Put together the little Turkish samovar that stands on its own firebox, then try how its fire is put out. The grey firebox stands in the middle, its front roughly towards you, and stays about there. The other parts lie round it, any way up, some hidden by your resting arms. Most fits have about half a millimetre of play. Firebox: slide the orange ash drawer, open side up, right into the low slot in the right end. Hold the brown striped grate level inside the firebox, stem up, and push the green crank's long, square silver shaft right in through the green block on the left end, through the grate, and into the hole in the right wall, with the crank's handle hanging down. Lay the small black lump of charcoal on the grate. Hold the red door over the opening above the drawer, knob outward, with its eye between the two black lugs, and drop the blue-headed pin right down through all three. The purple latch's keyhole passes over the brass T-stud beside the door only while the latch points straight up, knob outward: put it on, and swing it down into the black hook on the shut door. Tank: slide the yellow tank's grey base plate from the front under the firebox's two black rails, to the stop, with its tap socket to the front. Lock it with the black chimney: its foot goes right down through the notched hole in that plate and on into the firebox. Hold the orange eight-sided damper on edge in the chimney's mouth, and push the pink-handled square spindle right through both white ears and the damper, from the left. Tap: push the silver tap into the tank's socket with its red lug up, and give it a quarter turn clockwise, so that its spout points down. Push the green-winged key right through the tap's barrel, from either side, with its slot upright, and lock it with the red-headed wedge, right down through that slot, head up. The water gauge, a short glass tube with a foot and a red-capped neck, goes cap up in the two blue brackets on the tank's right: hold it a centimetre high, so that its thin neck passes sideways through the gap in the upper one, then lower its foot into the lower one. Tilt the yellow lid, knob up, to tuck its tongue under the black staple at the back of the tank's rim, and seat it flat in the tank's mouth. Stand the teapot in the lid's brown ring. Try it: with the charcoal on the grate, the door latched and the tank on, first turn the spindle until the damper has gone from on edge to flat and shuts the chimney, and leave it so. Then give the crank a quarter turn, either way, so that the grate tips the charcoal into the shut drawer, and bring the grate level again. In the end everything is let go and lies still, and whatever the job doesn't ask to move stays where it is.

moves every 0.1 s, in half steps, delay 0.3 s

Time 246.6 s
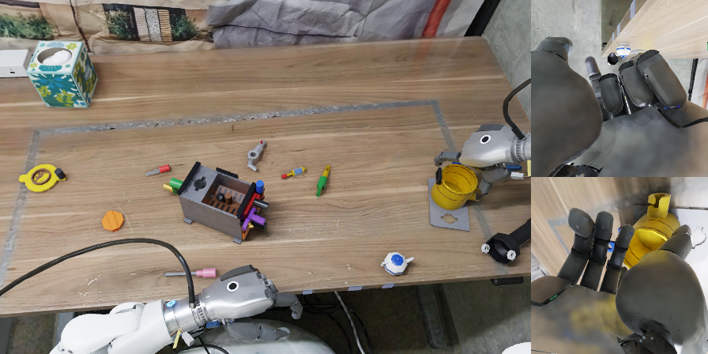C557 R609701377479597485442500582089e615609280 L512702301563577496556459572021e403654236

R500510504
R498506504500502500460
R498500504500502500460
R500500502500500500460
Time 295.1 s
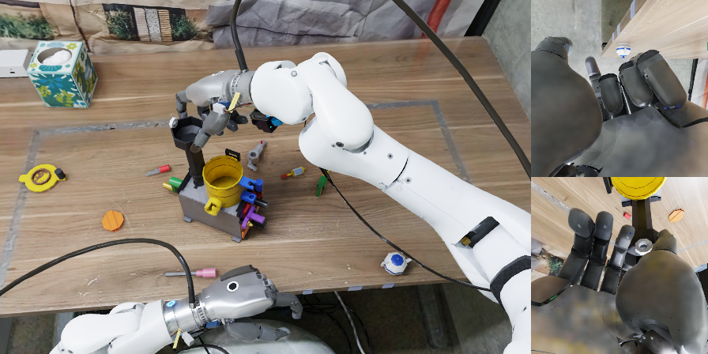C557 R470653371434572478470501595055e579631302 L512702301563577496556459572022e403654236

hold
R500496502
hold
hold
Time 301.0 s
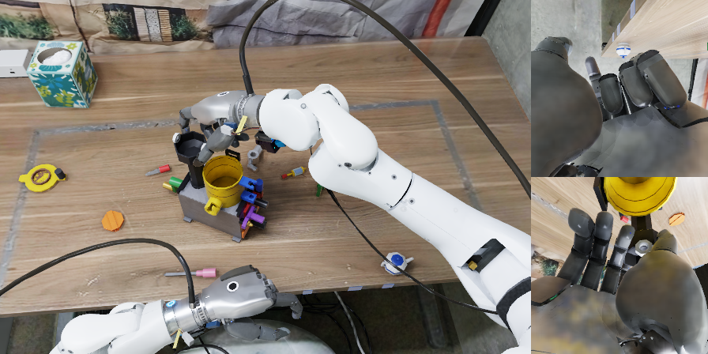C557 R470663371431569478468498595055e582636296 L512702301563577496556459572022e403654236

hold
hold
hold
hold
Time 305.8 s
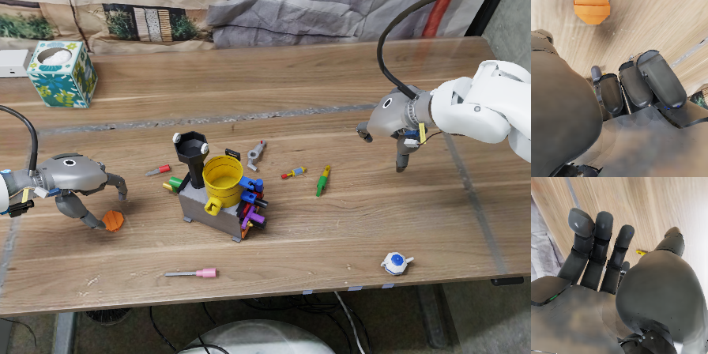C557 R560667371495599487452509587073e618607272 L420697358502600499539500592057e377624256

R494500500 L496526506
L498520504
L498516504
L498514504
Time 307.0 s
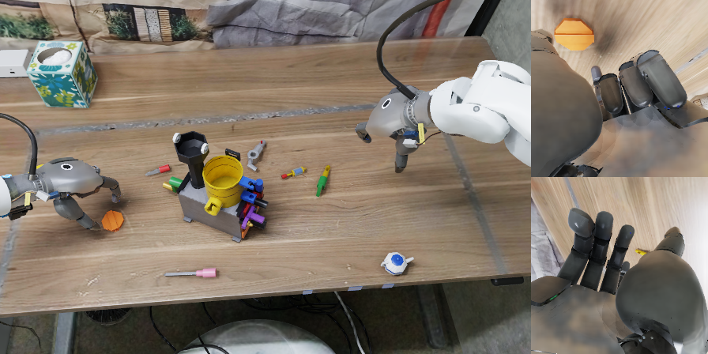C557 R560667371495599486452509587073e616614272 L415705361500600499536501593057e380628260

hold
hold
hold
L502516500500498498500
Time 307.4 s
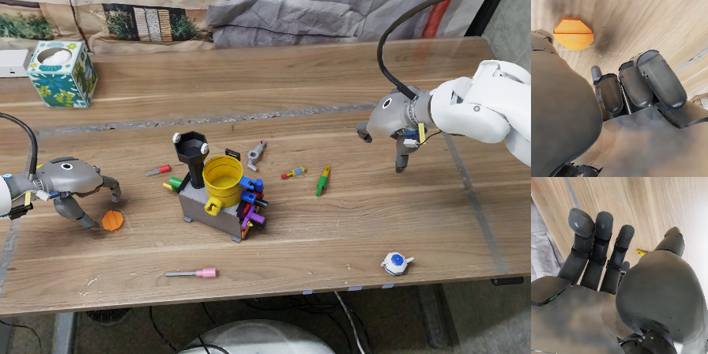C557 R560667371495599486452510587073e616614272 L415705361500600499536501593057e380628260

L504528498500496498500
L504532496
L502528496498496500500
L500522496
L500520496
L500520496500498500500
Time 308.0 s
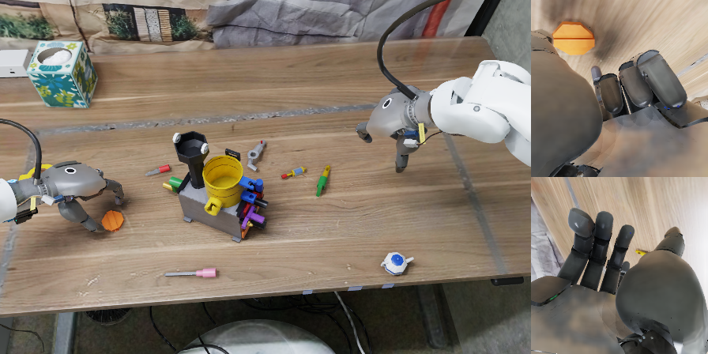C557 R560667371495599486452510587073e616614272 L416710362501600500534500594057e382630261

L502516496
L500516496498496498500
L500516498
L500512496498498500460
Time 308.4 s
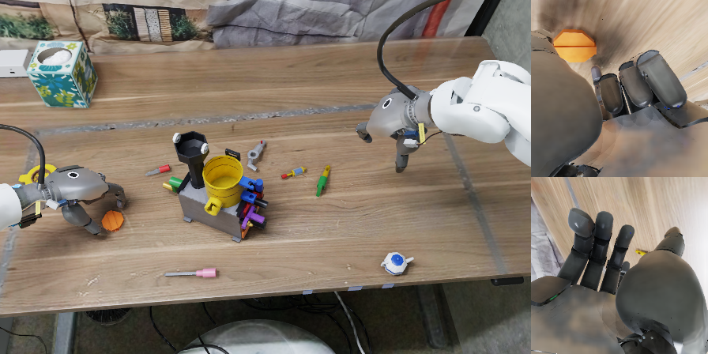C557 R560667371495599486452510587073e616614272 L416713362501600500533500594057e382631261

L500504498500500500460
L500500500500500500462
L498502498500500500462
L498502498500500500462
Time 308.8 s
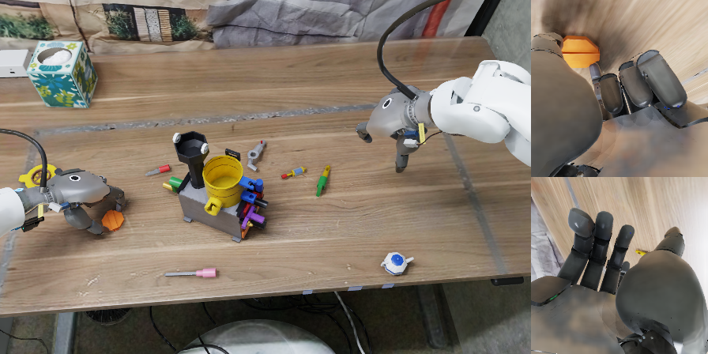C557 R560667371495599486452510587073e616614272 L416715362501600499532500595041e383632261

hold
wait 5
R475492490500500502460 L500486500
R447486481500500504460 L500470500
R423478475500498506474 L500460504
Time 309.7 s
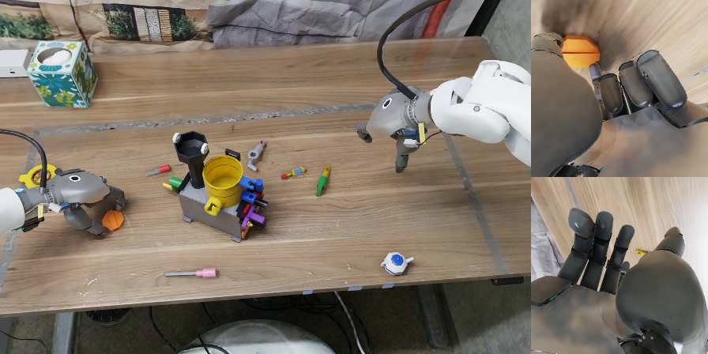C557 R560667371495599486452510587073e616615272 L416715361501600500532500595041e383631260

R449484485500498504493 L500474504
R466488494499498518500 L504460498506506504490
R478490495496498532500e516486473 L510438495512512507490
R494496498499500522500e513488477 L508446501512510503490
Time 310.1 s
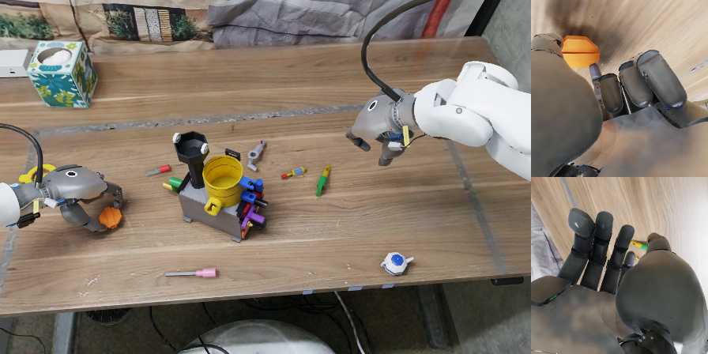C557 R551665367493599485452510587027e615617273 L416710361501600499532500595041e381630259

R502500498497502516500 L516450495510510503490
R488498493497500522500 L525444486512512505490
R488496495497500524500 L531430486514516507490
R490498493495502524500e495524482 L533432482514514507490
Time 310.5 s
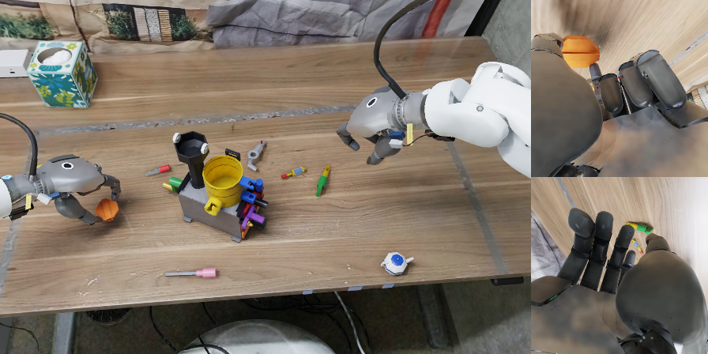C557 R546664366476595483450502586025e616617270 L418701360498600506538496592041e378625255

R488498493494502526500e493530484 L535434480512512505490
R484496495494502526500 L537436478512512505490
R484496495494502526500 L537436480512512505490e496492474
R482496495494502526500 L539434478512512505490e500504474
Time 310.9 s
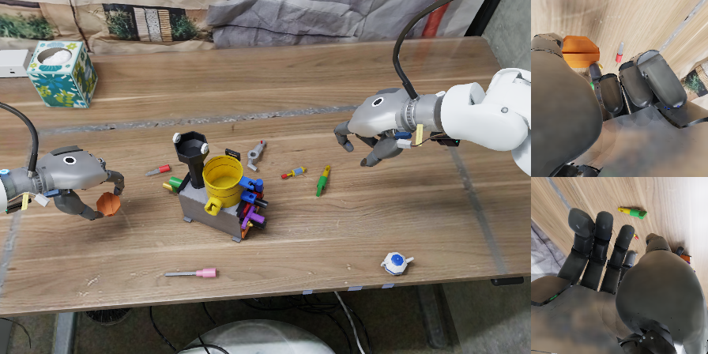C557 R542663365459589480450496586025e616619267 L423688357495599515547489588041e374619250

R482496493494502526500 L541434481512512503490
R482496493494504526500 L539432480512512505490
R482496493494504526500 L539434478512512505490
R482498493494504526500 L537438478512512505490e505518482
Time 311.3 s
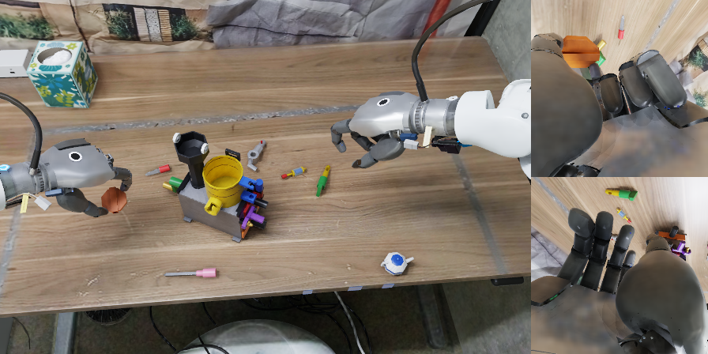C557 R539661363444580477452491587025e615623264 L431676352493597523555485582041e373617245

R480498493492504526500 L537438478510512505490e509530487
R480498493490504525500 L541432481512512503490
R480496493492504526500 L539432482514512505490
R478496493493506524500 L539436478514514505490
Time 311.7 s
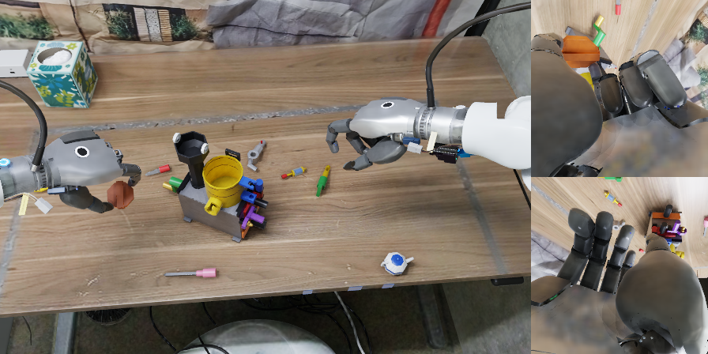C557 R535660362430567476456486589025e613627261 L438665348491595529562482577041e373615242

R478496493490506525500 L537434478514514507490e502508500
R478496493490506525500 L535436478514514507490e504510504
R475496490488508527500 L527456490510510503490
R469496488486510533500 L510480499506504500490
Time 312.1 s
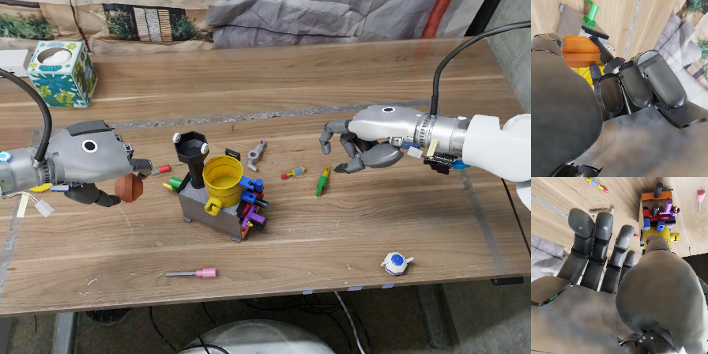C557 R530659360419552474461484591025e611631258 L445653343490592538569479569041e373616241

R465496488484512535500 L502494502
R465496486482512533500
R463496484482512533500 Le506516502
R461494484482512533500 Le506518502
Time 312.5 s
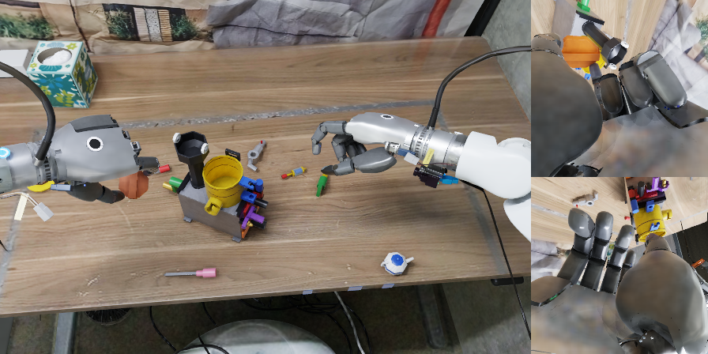C557 R525658358408531476471485595025e608637254 L448647342491590543572477565041e373617242

R459494483480512533500 L504498500
R459494481478512531500
R457494481476512529500
R457494481476512529500
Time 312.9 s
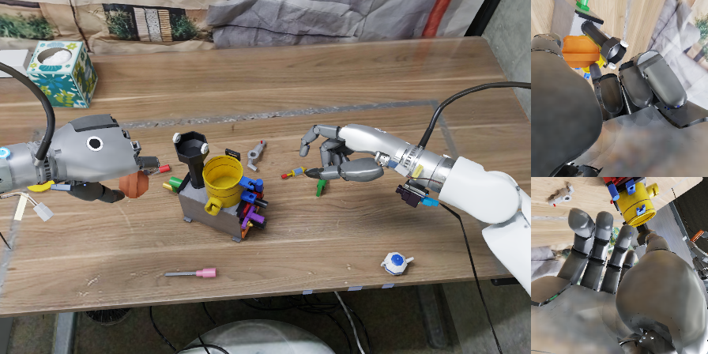C557 R518656356402506482482492598025e603643247 L448647342491590543572476565041e374619242

R455492479474512528500
R455494479472512528500
R455492479472512526500
R455492481472512524500
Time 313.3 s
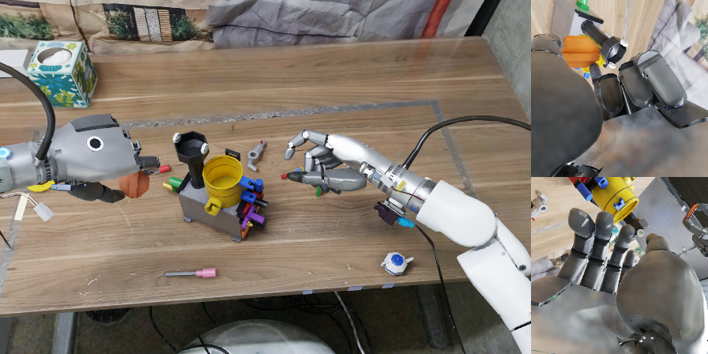C557 R510654353402484493491507599025e598647240 L448647342491590543572476565041e374619242

R453492479471512522500
R453492479469512520500e482508469
R451490479467510520500e482506475
R451490479467508518500
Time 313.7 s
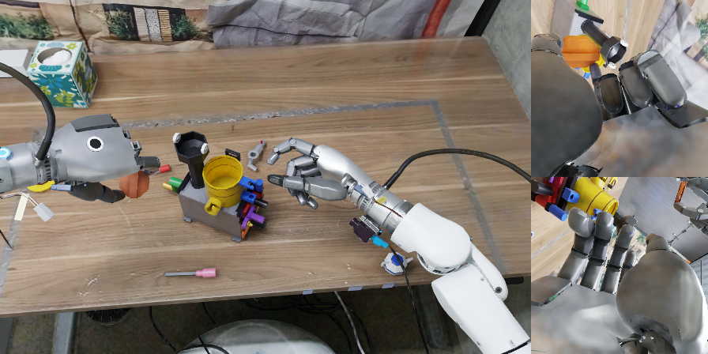C557 R503653351406468507498525597025e593650233 L448647342491590543572476565041e374619242

R451490479467508516500
R453488481467506516500
R451486481465504514500
R453488483465504512500
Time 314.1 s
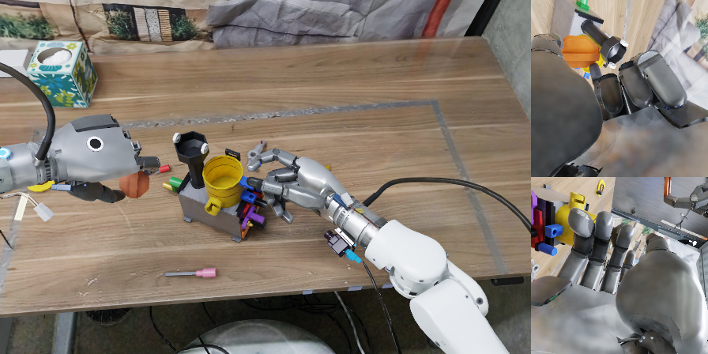C557 R494652348411460523501548588025e588652229 L448647342491590543572476565041e374619242

R453482485465502510500
R455484487465500510500
R456482491465498508500
R458484493466496506500
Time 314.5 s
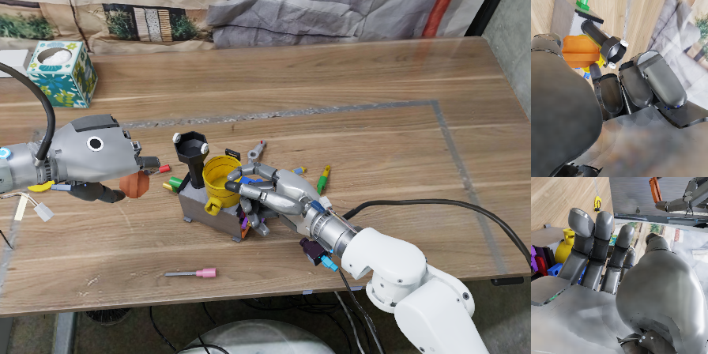C557 R485653344416461537498570571025e580656230 L448647342491590543572476565041e374619242

R450484497472494504500
R446484499478494505500
R458488499486496503500e469508544
R464492502e504500532
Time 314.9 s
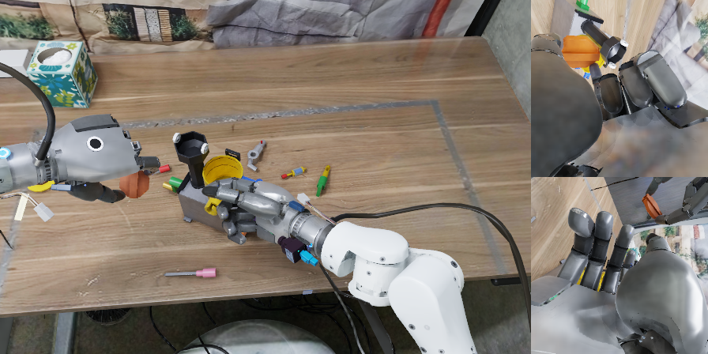C557 R476652341416468544494586551025e568661237 L448647342491590543572476565041e374619242

R472506506
R470506500
R472502498
R478498501e519498517
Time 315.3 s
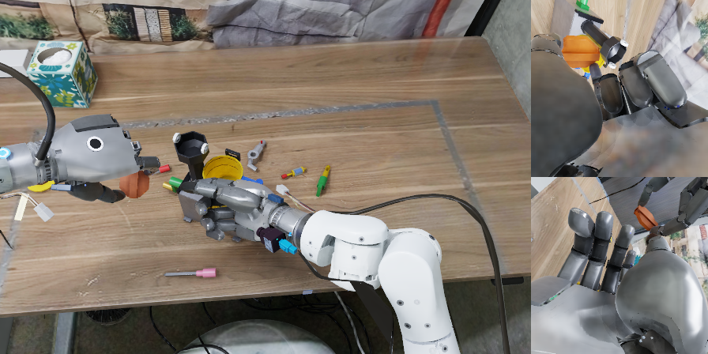C557 R469651341416469545492589545025e562663243 L448647342491590543572476565041e374619242

R480498499e527496520
R484506499
R484506499
R484502499
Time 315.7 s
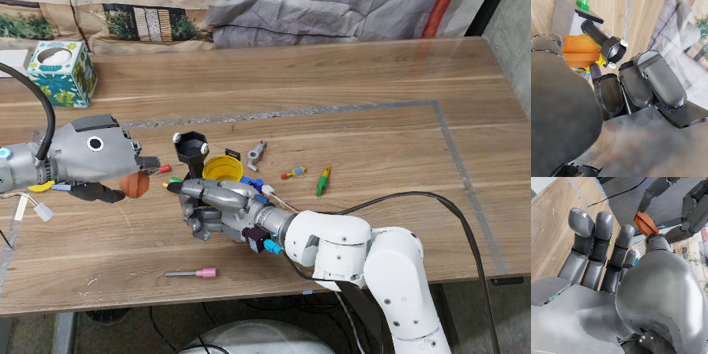C557 R465651341416469545491589545025e562663245 L448647342491590543572476565041e374619242

R488500501e513498515
R492498499e515498513
hold
hold
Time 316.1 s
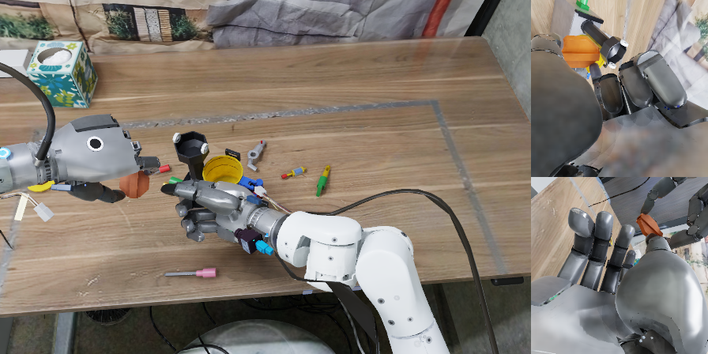C557 R462651341416469544491589545025e564662247 L448647342491590543572476565041e374619242

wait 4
R488498505498498502500
R475496508496496506500
R480496505496498506500
R480494501
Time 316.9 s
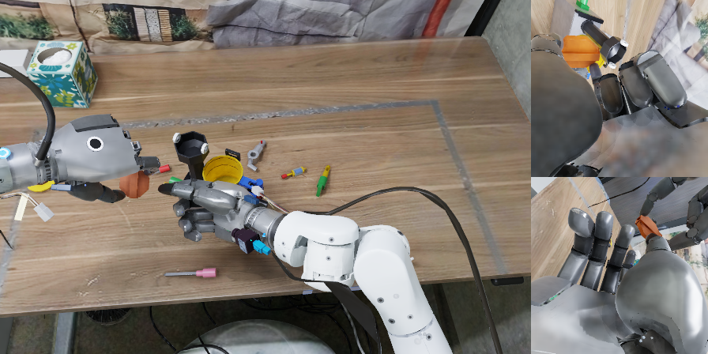C557 R461652341416469544491589545025e565662248 L448647342491590543572476565041e374619242

R480494501e501498516
R478492501e505498518
R486498501
R486498501
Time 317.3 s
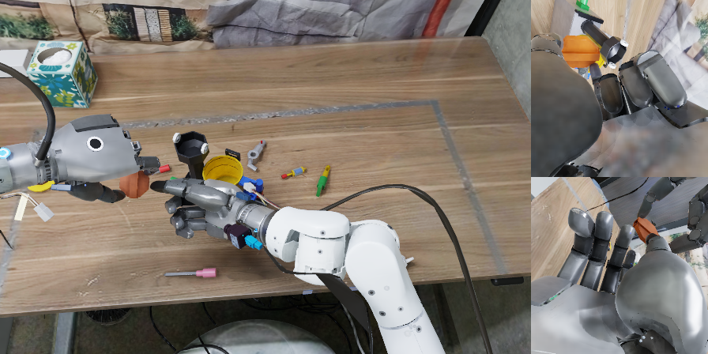C557 R457651342416468544488590543025e563662251 L448647342491590543572476565041e374619242

R486496501
R486494501
R488494501
R488496501
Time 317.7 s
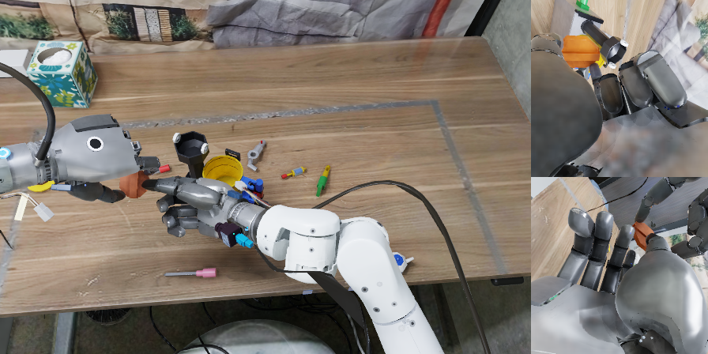C557 R454651343416468544489590543025e563662253 L448647342491590543572476565041e374619242

R492496501500500500476
R496496500500500500476e506498506
Re508498504
hold
